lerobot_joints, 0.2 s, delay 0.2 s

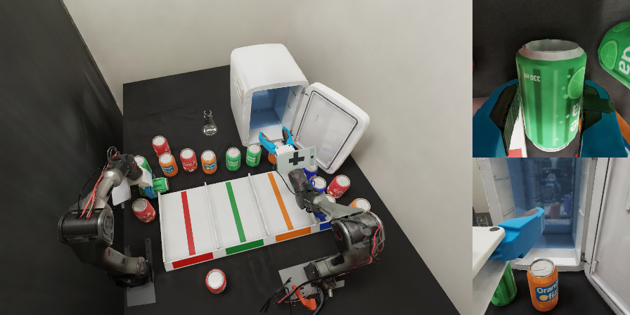R joints -3 90 -32 0 -56 142, 494 -173 229, 97 24 2, 24 -97 -5, 91. L joints 77 92 -59 -4 52 39, 345 331 31, 18 -4 -98, 96 24 16, 54. Camera -131 -11 971, 56 -2 -83, -1 -100 2
{"right_j1.pos": -2.7, "right_j2.pos": 90.0, "right_j3.pos": -32.3, "right_j4.pos": -0.4, "right_j5.pos": -55.8, "right_j6.pos": 142.0, "right_grip.pos": 100, "left_j1.pos": 76.8, "left_j2.pos": 92.5, "left_j3.pos": -58.9, "left_j4.pos": -3.8, "left_j5.pos": 51.7, "left_j6.pos": 38.5, "left_grip.pos": 59}

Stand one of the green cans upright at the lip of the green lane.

{"right_j1.pos": -2.7, "right_j2.pos": 90.0, "right_j3.pos": -32.3, "right_j4.pos": -0.4, "right_j5.pos": -55.8, "right_j6.pos": 142.0, "right_grip.pos": 100, "left_j1.pos": 77.0, "left_j2.pos": 90.2, "left_j3.pos": -62.1, "left_j4.pos": -3.6, "left_j5.pos": 56.7, "left_j6.pos": 38.4, "left_grip.pos": 24}
